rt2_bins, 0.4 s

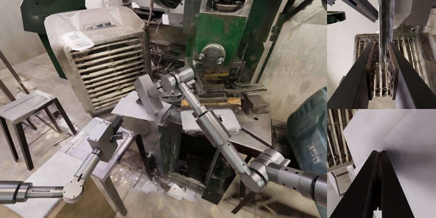R 659 110 78, 57 43 -70, -56 -42 -72, 0. L 555 189 57, 96 -28 3, 4 1 -100, 11. Base. Head 0 42. Camera 82 -2 544, 74 0 -67, -1 -100 0

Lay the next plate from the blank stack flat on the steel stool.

0 128 128 128 128 128 128 255 130 123 131 129 128 131 223 128 128 128 128 128
